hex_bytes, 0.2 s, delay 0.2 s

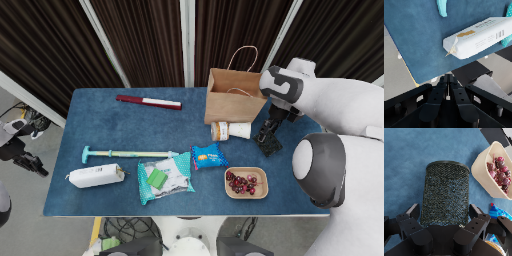R 312 821 322, -21 82 -53, -73 -49 -48, 83. L -533 723 150, 38 82 -42, 88 -46 -11, 1. Camera 874, -1 91 40, 100 1 0

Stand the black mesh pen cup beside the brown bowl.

93885274E8008008007E1800800800800800800FFF
